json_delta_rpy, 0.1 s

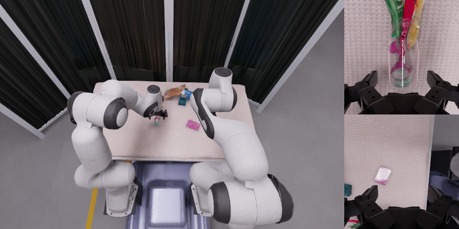R 326 -247 305, -3 0 -100, -100 1 3, 85. L 443 58 58, 1 1 -100, -3 -100 -1, 85. Camera -194 -38 1204, 50 -1 -86, 0 -100 1

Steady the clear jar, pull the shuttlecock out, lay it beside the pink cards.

{"left": {"position": {"x": 0.0, "y": 0.2, "z": -3.9}, "grip": 0.95}}
